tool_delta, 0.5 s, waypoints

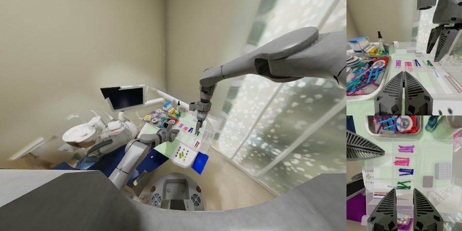R 197 524 543, 0 100 0, 55 0 84, 61. L 37 552 545, 52 47 71, 81 -1 -59, 2. Base. Camera 586, 0 59 81, 100 0 0

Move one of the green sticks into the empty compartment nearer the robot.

R496497545500500505501 L500500500500500500498 B500500500
